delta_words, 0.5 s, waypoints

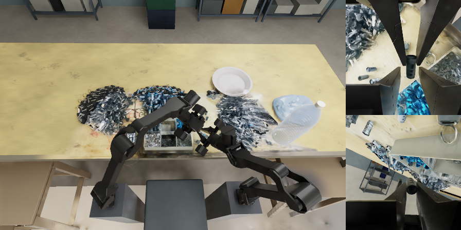R 149 804 416, -61 41 68, -58 36 -73, 12. L 131 807 432, 50 87 -1, -60 34 -72, 25. Camera 908, 2 85 53, 100 -2 0

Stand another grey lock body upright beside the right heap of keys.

R tipright 1 close 4 L left 60 away 20 tipaway 5 cw 15 tipleft 11 open 10
